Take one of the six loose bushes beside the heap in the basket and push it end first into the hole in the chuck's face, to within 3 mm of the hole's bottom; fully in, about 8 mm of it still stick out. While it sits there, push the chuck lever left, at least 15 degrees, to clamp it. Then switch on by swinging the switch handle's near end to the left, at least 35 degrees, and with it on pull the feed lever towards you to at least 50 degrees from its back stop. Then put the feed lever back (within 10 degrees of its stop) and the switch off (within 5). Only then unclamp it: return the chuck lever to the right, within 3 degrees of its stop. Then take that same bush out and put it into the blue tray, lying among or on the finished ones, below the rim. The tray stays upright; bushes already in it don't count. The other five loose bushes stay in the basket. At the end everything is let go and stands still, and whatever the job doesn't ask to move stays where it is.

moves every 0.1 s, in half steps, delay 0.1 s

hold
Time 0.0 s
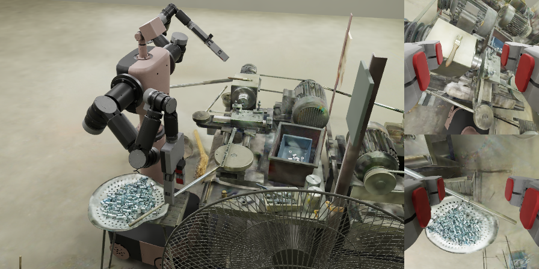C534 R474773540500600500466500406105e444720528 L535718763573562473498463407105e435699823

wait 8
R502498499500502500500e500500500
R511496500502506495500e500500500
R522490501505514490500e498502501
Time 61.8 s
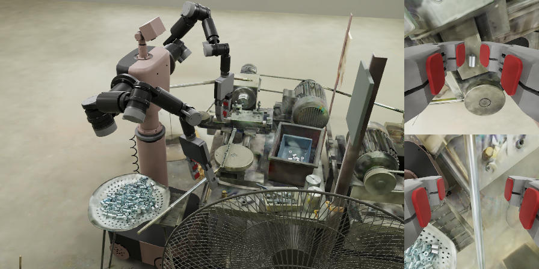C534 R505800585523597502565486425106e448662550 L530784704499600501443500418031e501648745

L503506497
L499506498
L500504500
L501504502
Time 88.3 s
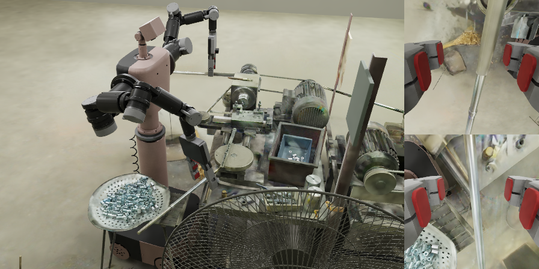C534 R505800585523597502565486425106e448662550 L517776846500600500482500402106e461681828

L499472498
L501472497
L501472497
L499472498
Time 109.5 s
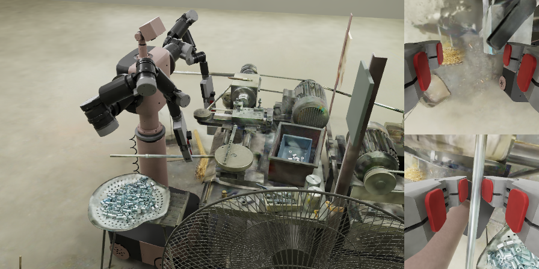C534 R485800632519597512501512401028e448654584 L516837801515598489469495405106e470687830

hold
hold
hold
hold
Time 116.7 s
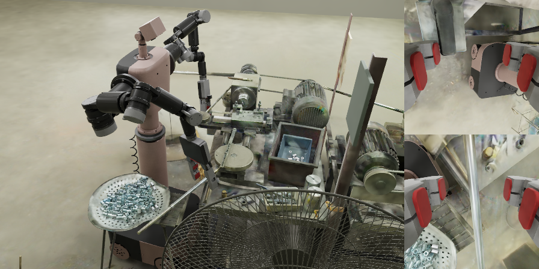C534 R505800585522597502565487425105e448662550 L508830773510592462471466411106e487677822

L499480520506500500500e485472495
L506486506
R500492500 L503486508502500499500
R500484500 L502478510504500499500
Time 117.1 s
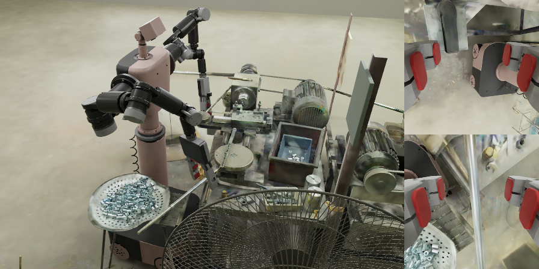C534 R505800585522598502565487426106e448662550 L508826775510593464471468410106e488672820

R500482500 L503476514506502498500
R500482500 L505474513
R500482500 L503476514504500501500
R502482499 L499488509
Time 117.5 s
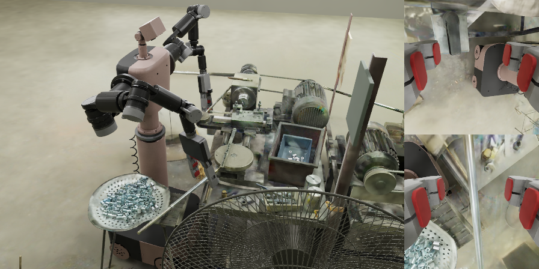C534 R505796585522598502565486426106e447660550 L509821777511593466470471409106e488666817

R502482499
R500484500
R500486500
R500488500
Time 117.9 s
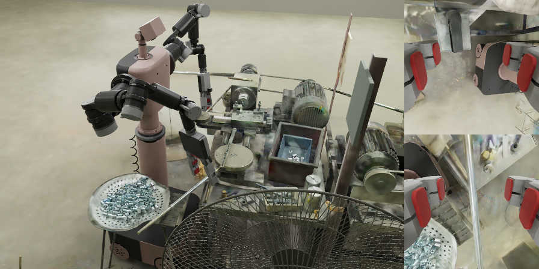C534 R505792585522598502565487426106e445658550 L509820778510594467470472409106e489664815

R500488500
R500490500
R500492500
R500492500
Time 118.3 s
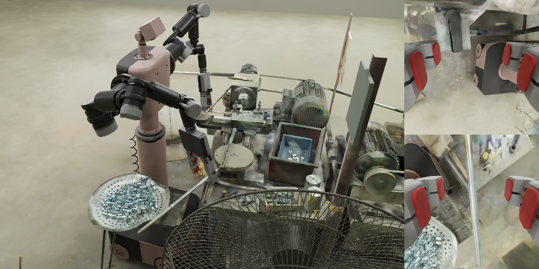C534 R505790585522598502565487426106e444657549 L509820778510594467470472409106e489664815

R502492499
R500494500
R500494500
R500494500
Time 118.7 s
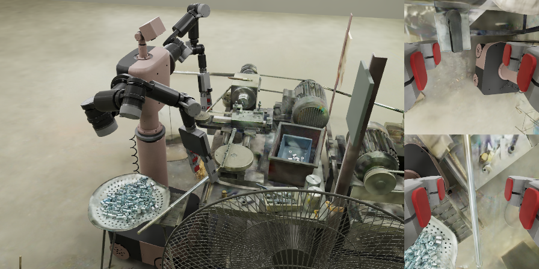C534 R505789585522598502565487426106e443657549 L509820778510594467470472409106e489664815

R500494500
R500494500
R500496500
R500496500
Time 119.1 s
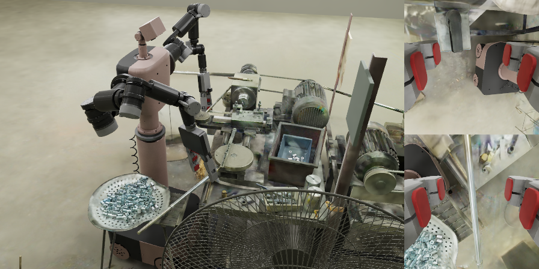C534 R505787585522598502565487426106e443656549 L509820778510594467470472409106e489664815

R500496500
R500494500
R502494499
R502496499
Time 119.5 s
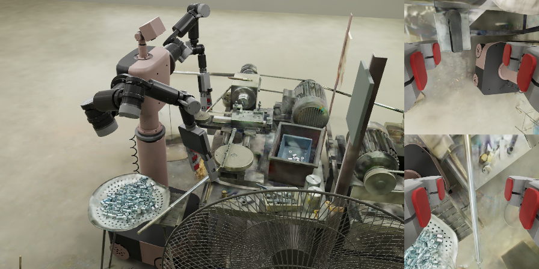C534 R505786585522598502565487426106e442656549 L509820778510594467470472409106e489664815

R500496500
R500496500
R500496500
Le491502505
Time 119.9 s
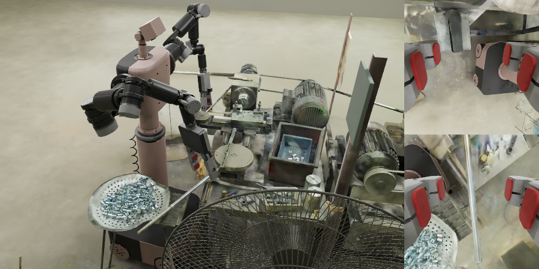C534 R505786585522598502565487426106e442655549 L509820778510594467470472409106e488664815

Le491502505
hold
hold
hold
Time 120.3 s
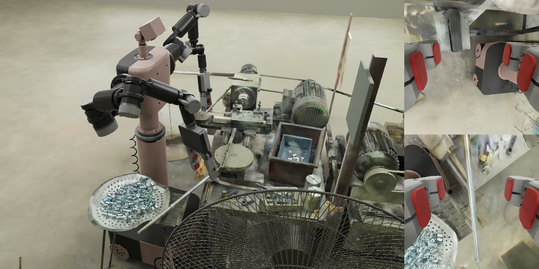C534 R505785585522598502565487426106e442655549 L509820778510594467471471409106e488664816

hold
L503500503e498500501
L510500511504500499500e497498499
L518502519510504498500e499494496
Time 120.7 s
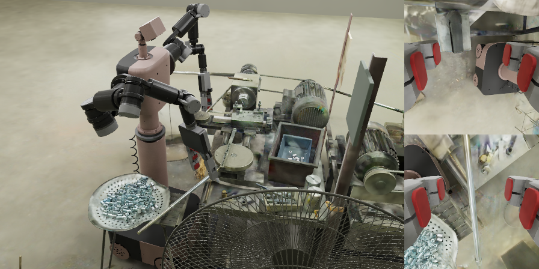C534 R505785585522598502565487426106e442655549 L509820779511594468471472409106e488664816

L524500525513504500500e500492494
L531496531515504499500e499490492
L533492537518506498500e495488491
L533486539519506499500e491486493
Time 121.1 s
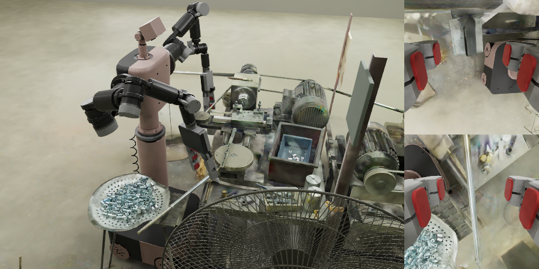C534 R505785585522598502565487426106e442655549 L514820786510597478468482407106e488662814

L529480538520506501500e495484487
L522472537523504504500e496482484
L517464536523508504500e496480482
L510458533522508507500e493478481
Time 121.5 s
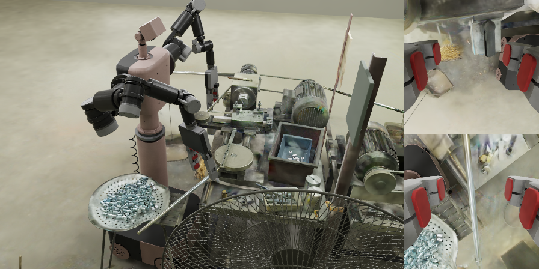C534 R505785585522598502565487426106e442655549 L519815795507600494463497407106e487659811

L499452532522510509500e493480481
L491446527521512510500e491478480
L478442527521512511500e490478478
L468438524522512513500e490478478
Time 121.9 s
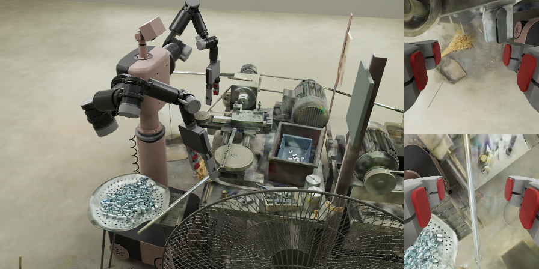C534 R505785585522598502565487426106e442655549 L516804801498599510456508411106e485654807

L464434524523512515500e490480478
L461432523520512514500e488480479
L460434523518512515500e484482480
L460436523516512515500e487484481
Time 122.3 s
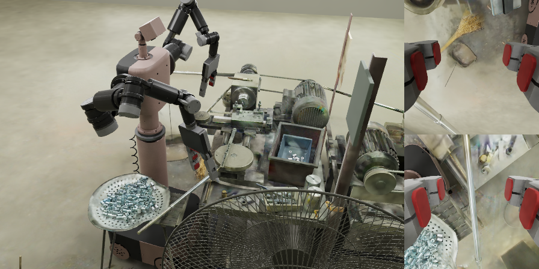C534 R505785585522598502565487426106e442655549 L506790807488596526446516417106e482649802

L461440521516512513500e486486484
L468446518514510510500e486488486
L474456516512508509500e490490489
L483468512508504505500e493494492
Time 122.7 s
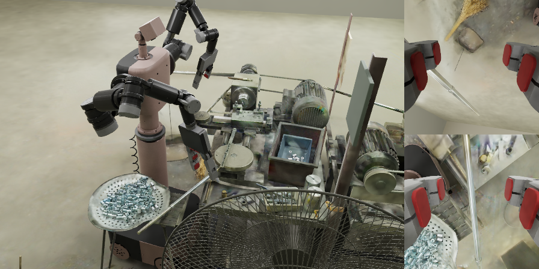C534 R505785585522598502565487426106e442655549 L498778811480590538438518424106e480647799

L492482507505502502500e496496495
L501494504e499498498
L505498502
L503498503
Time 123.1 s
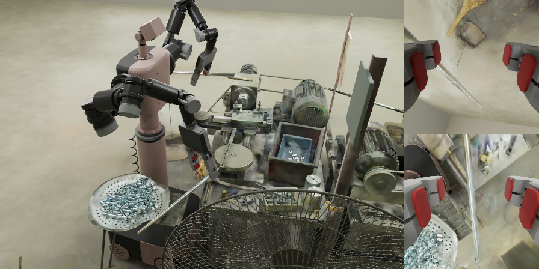C534 R505785585522598502565487426106e442655549 L495774812479589541436519425106e479646798

hold
L503500503
L503500503
hold
L511498500497498497500e494504506
L531492504493492492500e480510522
L555486510489484483500e466520540
L571478521483478476500e452532554
L572474535480474475500e442544562
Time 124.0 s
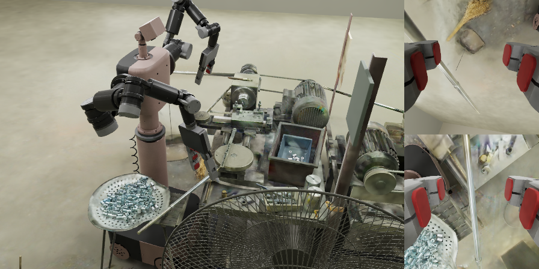C534 R505785585522598502565487426106e442655549 L504771814484593534444520419106e473649804

L563476550478470474500e443556565
L545482558475468477500e444568563
L524494561474468482500e453574558
L507508555476474487500e462572548
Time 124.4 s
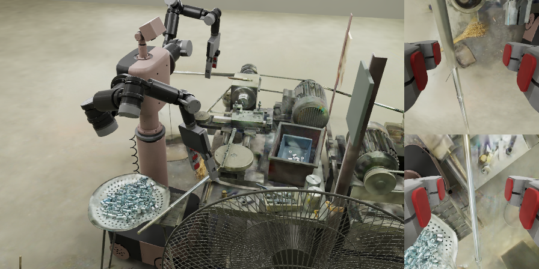C534 R505785585522598502565487426106e442655549 L515767825495599515466513407106e462661817

L497516544479478490500e473566537
L492518531485484493500e482552526
L495514515490492497500e492530514
L499506504e499510504
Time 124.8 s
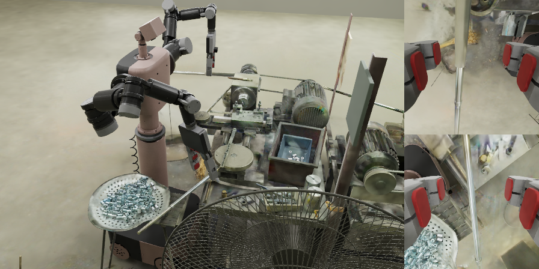C534 R505785585522598502565487426106e442655549 L514770834500600501480501402106e456673824

hold
hold
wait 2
L499512498
L499524496
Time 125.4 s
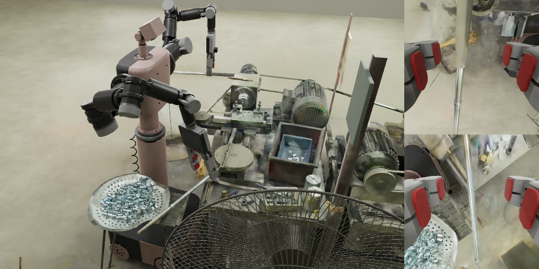C534 R505785585522598502565487426106e442655549 L514770834500600501481500402106e456675825

L498526494
L498524494
L496520489500498500500
L495518481
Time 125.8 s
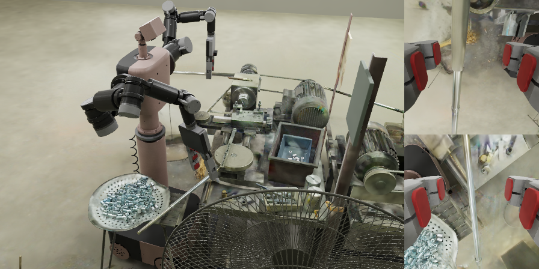C534 R505785585522598502565487426106e442655549 L514776833500600501481500402106e455677826

L496516478500498500500
L497516480
L495516481500498500500
L494516479498496501500
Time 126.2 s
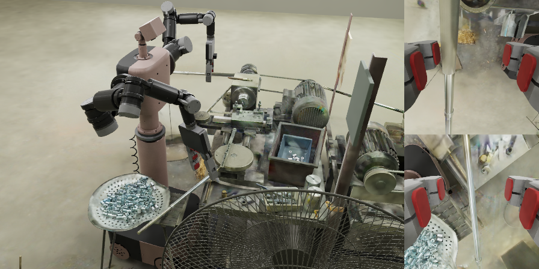C534 R505785585522598502565487426106e442655549 L513779829500600501483501402106e454678826

L498508477498496501500
L499502475500494500500
L499500473
L499500473500496500500
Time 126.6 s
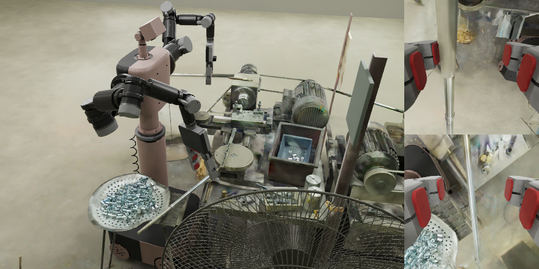C534 R505785585522598502565487426106e442655549 L512781824499600500487500401106e453678826

L499500473500494500500
L499500473500496500500
L499500473500496500500
L499500475500496500500
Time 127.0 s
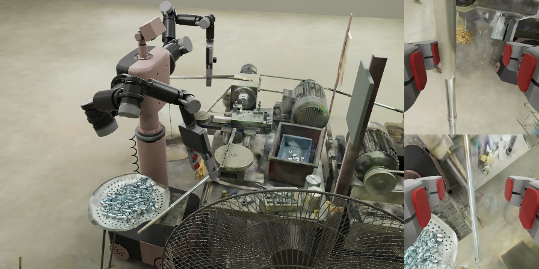C534 R505785585522598502565487426106e442655549 L512781817500600500490500400106e453677826

L501498474500494500500
L501498474
L501500474500496500500
L503500473502494499500
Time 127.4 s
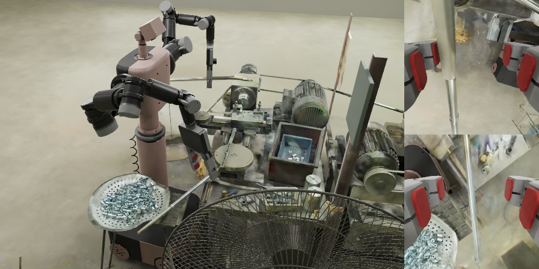C534 R505785585522598502565487426106e442655549 L512781812500600500494500400106e454675825

L503500473502494499500
L503500473500496500500
L503500473500496500500
L500500483
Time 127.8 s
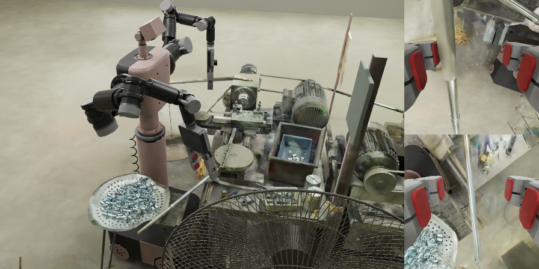C534 R505785585522598502565487426106e442655549 L513781806500600501499501400106e456674824

L500500483500496500500
L503500478
L503500473500496500500
L504500475498494501500
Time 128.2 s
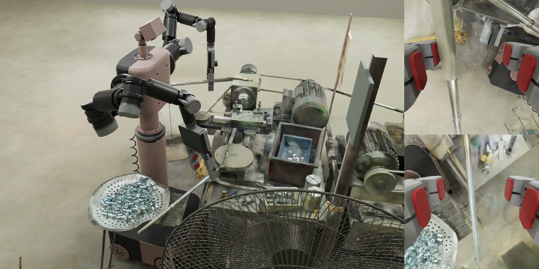C534 R505785585522598502565487426106e442655549 L514781802500600501502501400106e458672824

L501488491
L498478505
L501474508
L502478506
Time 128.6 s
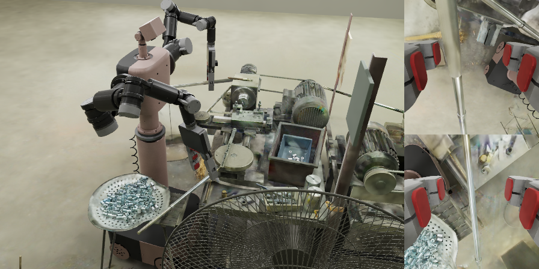C534 R505785585522598502565487426106e442655549 L514778800500600500504500400106e459671823

L501478504
L501474502
L501472502
L501472502
